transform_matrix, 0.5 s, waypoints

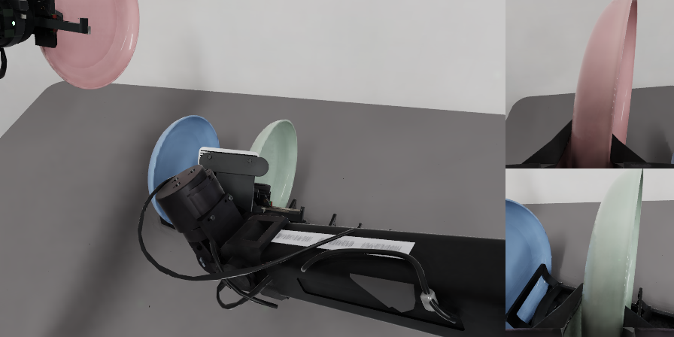R 359 36 178, 91 2 -42, 1 -100 -3, 10. L 447 316 377, 91 4 -41, 0 -100 -8, 10. Camera -45 -35 632, 69 10 -71, 15 -99 0
right matrix: 0.416 0.010 0.909 0.359 -0.024 -0.999 0.022 0.036 0.909 -0.031 -0.415 0.178; gripper: 0.010
left matrix: 0.410 0.003 0.912 0.447 -0.074 -0.997 0.036 0.316 0.909 -0.082 -0.409 0.377; gripper: 0.010

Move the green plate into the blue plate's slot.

right matrix: 0.422 0.011 0.906 0.359 -0.008 -1.000 0.015 0.036 0.906 -0.014 -0.422 0.268; gripper: 0.000
left matrix: 0.408 0.008 0.913 0.447 -0.076 -0.996 0.042 0.317 0.910 -0.087 -0.406 0.377; gripper: 0.000
